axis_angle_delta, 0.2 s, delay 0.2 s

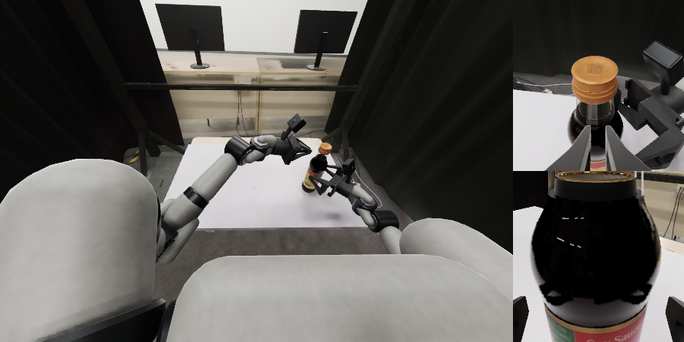R 503 -210 111, 75 66 -6, 66 -75 0, 89. L 497 -138 226, 16 -95 -26, -99 -17 1, 10. Base. Camera 68 55 572, 69 -3 -72, -2 -100 3

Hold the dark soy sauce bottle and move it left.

right position: 1.0 0.8 -0.1; rotation: 0.22 0.91 0.34 0.1; gripper: 8.9
left position: 0.1 -0.8 -0.2; rotation: 0.54 0.69 0.48 0.2; gripper: 0.9
